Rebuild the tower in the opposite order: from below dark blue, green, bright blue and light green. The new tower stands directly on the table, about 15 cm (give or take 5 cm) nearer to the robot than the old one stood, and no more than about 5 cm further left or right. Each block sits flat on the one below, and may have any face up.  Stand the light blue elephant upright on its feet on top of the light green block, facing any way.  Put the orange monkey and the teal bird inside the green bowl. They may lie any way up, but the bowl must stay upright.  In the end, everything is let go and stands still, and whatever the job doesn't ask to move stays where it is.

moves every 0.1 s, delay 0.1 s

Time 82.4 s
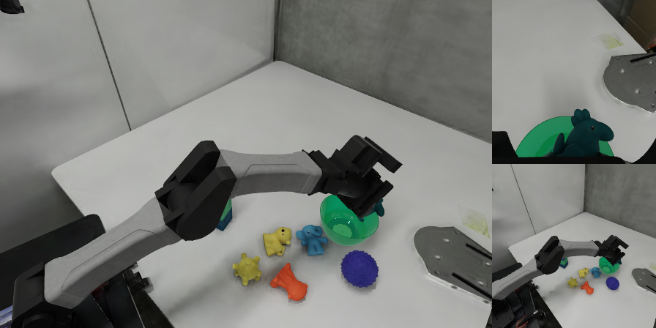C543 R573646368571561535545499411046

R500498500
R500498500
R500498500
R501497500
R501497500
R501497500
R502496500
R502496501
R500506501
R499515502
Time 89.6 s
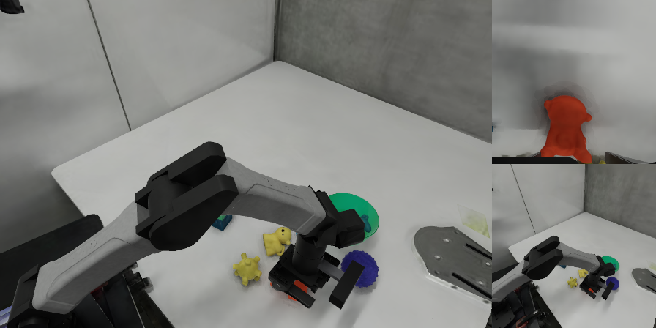C543 R522665332499600492436494423073

R507486503502501497500
R506487503501500497500
R506491502501500497500
R504495501
hold
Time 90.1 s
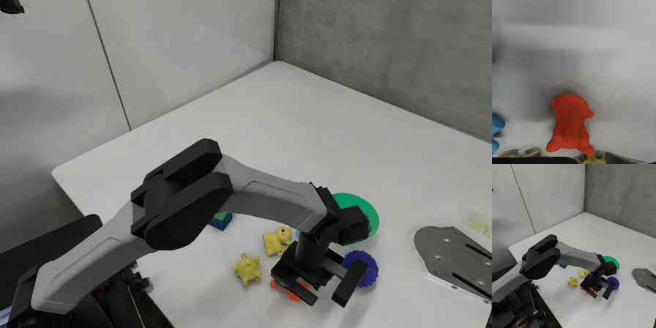C543 R523661332502600495435497424073

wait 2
R499502500
hold
R499502500
R498502500
R499502500
R499502500
R499502500
R500511499499500499500
R502519499
R501529497498499498500
R496538495
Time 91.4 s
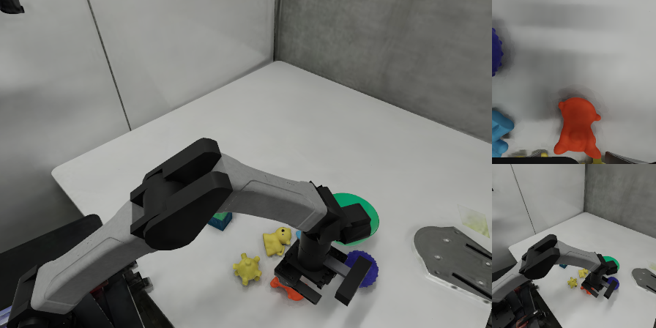C543 R527661333507600496435502424073

R490541494497499503500
R486543493497499505500
R483538493496500507500
R483532493496500507500
R485526493496499506484
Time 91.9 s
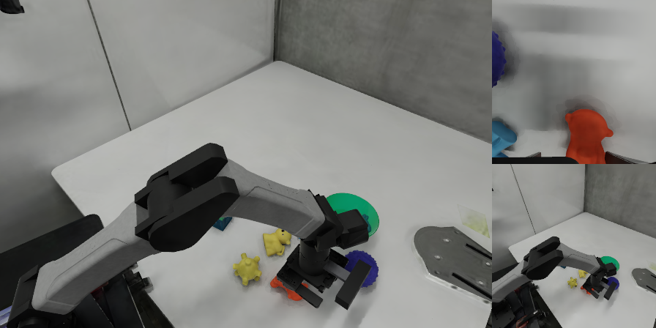C543 R528667334510599497435505424073

R486524493497499506484
R486524493497499506500
R486524493497500506500
R488521494497500505500
R489519495497500504500
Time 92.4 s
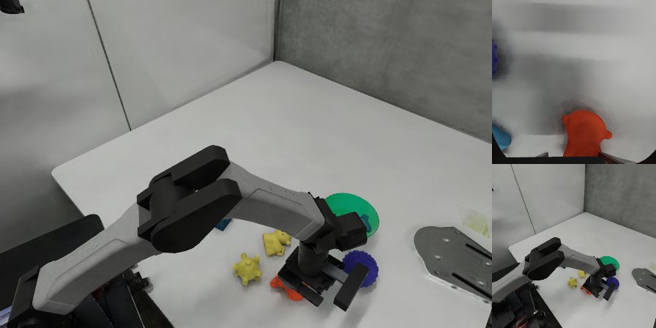C543 R528668334509600497435503424057

R490517495498500504500
R492514498499500503500
R492513499499500503460
R492514498499500503460
R496513501501501502460
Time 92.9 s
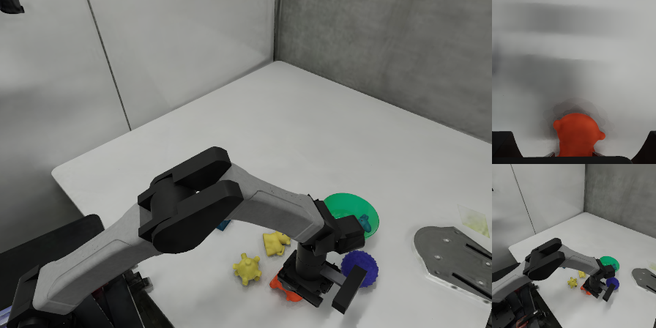C543 R526669331507600493436499423034

R495513502501501502474
R493517502500501503493
R492517503500500503500
R492516503500500503500
R492516503500500503500
R492502504
R493487504
R501468512499495499500
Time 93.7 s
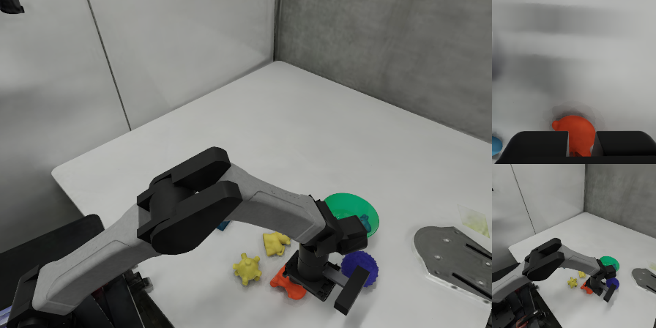C543 R527669331508599494435501424001

R511450519498490494500
R527442529498485486500
R542436534499481479500
R544437532499481478500
R540441528498481479500
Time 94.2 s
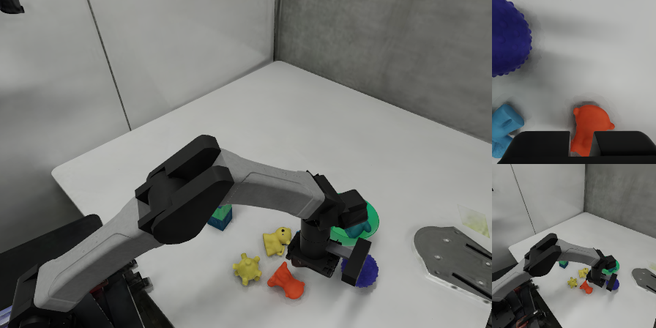C543 R530660338513599492447500415000

R538445525497481480500
R536449525497480480500
R536452527497480480500
R534457527496480481500
R534460528496480481500
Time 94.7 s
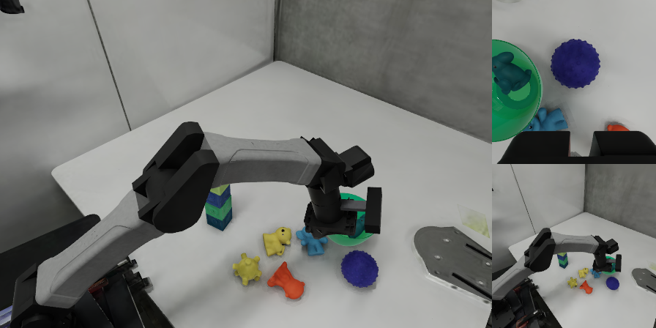C543 R541649347534594494467506406000

R533464528495480482500
R532468527495479483500
R532469528495479482500
R532471529495479482500
R531473529495479482500
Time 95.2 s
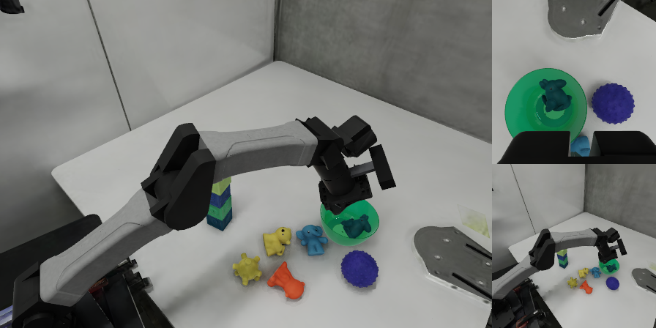C543 R554640358555583503496506400000

R522478521496485486500
R517488517497487489500
R515494515498489491500
R515497515499490491500
R510495514499492493500
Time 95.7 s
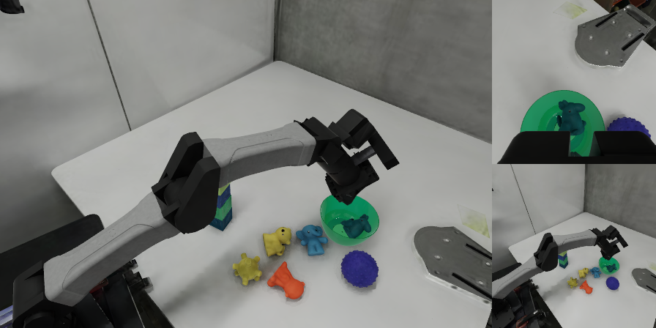C543 R563640364565575509514500401000

R505494512500494495500
R502496510501496497500
R500499508501497498500
R498502507501497499500
R499500507
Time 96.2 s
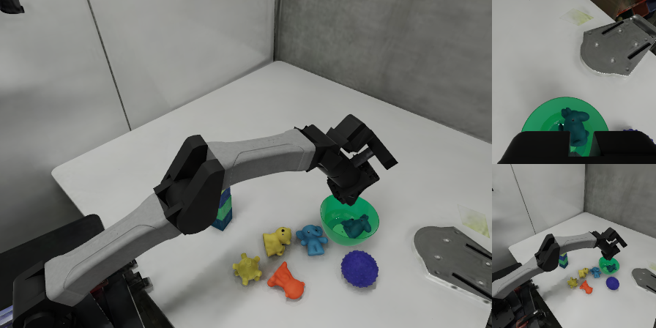C543 R565643366568572511518499402000

R500496507501497499500
R501492509502498498500
R501492509502498498500
R501491509502498497500
R501490509502498498500
